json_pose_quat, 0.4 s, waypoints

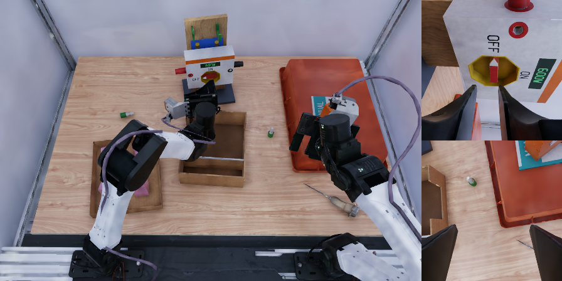R 277 -245 210, 83 -5 -56, -17 -97 -16, 87. L 514 30 143, 99 14 -7, 7 0 100, 25. Camera -164 10 947, 51 2 -86, 1 -100 -1
{"right": {"position": [0.277, -0.245, 0.210], "rotation": [0.033, -0.875, 0.113, -0.469], "gripper": 0.087}, "left": {"position": [0.514, 0.030, 0.143], "rotation": [0.446, 0.483, 0.549, 0.517], "gripper": 0.025}}

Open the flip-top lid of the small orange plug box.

{"right": {"position": [0.323, -0.286, 0.207], "rotation": [0.080, -0.881, -0.050, -0.464]}, "left": {"position": [0.500, 0.024, 0.161], "rotation": [0.455, 0.474, 0.549, 0.517], "gripper": 0.026}}
